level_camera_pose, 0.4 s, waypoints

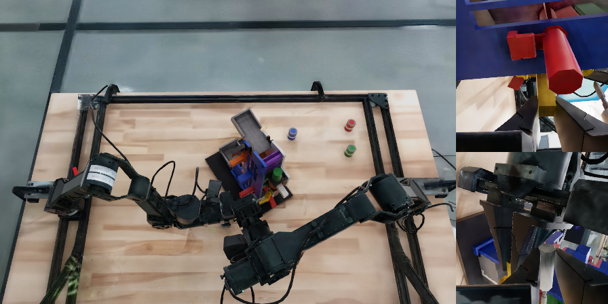R 33 892 260, -30 59 75, -32 -80 50, 11. L 56 941 289, 98 4 19, 6 -100 -8, 12. Camera 1041, -1 90 43, 100 1 0
R508723315470559575468420550011 L514735322598504519506400492012

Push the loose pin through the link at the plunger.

R509723316469559575469419550000 L514735322598504519506400492000
